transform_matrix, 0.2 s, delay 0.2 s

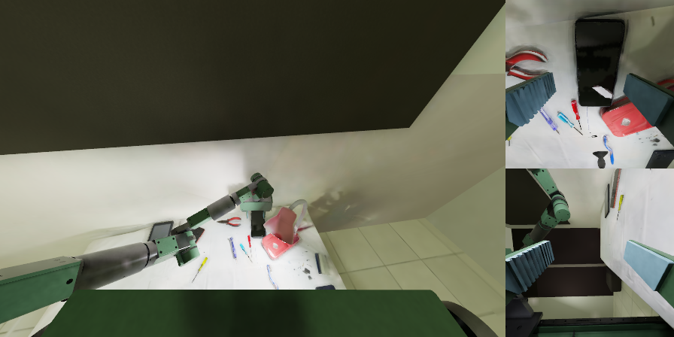R 180 -56 154, 19 98 -1, 0 -1 -100, 86. L 552 -14 82, 1 0 -100, 2 -100 0, 83. Base. Camera 139 1 777, 75 0 -66, 0 -100 0
right matrix: 0.981 -0.002 0.195 0.180 -0.195 -0.007 0.981 -0.056 -0.001 -1.000 -0.007 0.154; gripper: 0.086
left matrix: 1.000 0.018 0.008 0.552 0.018 -1.000 0.003 -0.014 0.008 -0.002 -1.000 0.082; gripper: 0.083
base: 0.000 0.000 0.000

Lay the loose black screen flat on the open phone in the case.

done
